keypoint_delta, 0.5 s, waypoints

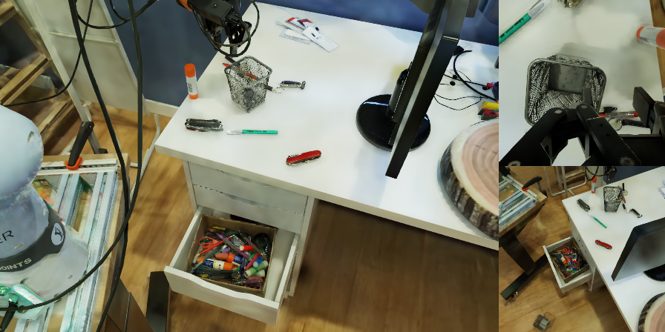R -59 579 836, -2 100 2, -80 -3 60, 45. Camera 749, 0 78 62, 100 0 0

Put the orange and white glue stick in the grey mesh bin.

R394519515524498497488503489
